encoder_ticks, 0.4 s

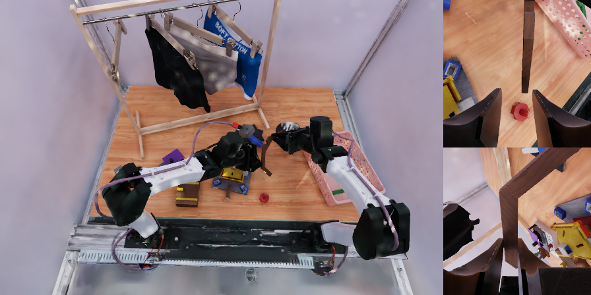R joints 11 72 50 -15 -19 90, 344 -151 189, 68 46 -58, -60 -12 -79, 14. L joints -52 90 58 2 4 -33, 255 -73 154, 47 -73 -50, -52 -68 51, 33. Camera -165 40 956, 51 2 -86, 2 -100 -1
2173,2866,2613,1876,1834,3068,14,1454,3071,2711,2067,2095,1673,33

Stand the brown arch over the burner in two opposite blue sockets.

2173,2870,2614,1872,1832,3066,0,1453,3119,2750,2108,2097,1680,32
